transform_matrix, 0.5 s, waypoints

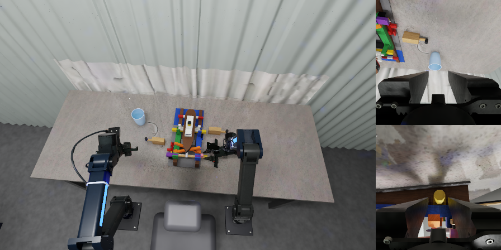R 327 -110 40, -2 79 -61, -99 4 10, 35. L 253 289 312, 57 8 -82, -13 99 1, 35. Camera -82 -27 1173, 47 2 -88, 4 -100 0
right matrix: -0.104 -0.994 -0.024 0.327 -0.608 0.044 0.793 -0.110 -0.787 0.097 -0.609 0.040; gripper: 0.035
left matrix: -0.814 -0.132 0.566 0.253 -0.102 0.991 0.084 0.289 -0.572 0.011 -0.820 0.312; gripper: 0.035

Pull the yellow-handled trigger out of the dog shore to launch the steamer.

right matrix: -0.112 -0.993 -0.022 0.326 -0.610 0.051 0.790 -0.103 -0.784 0.102 -0.612 0.035; gripper: 0.031
left matrix: -0.812 -0.129 0.569 0.253 -0.103 0.992 0.078 0.289 -0.574 0.005 -0.819 0.312; gripper: 0.036
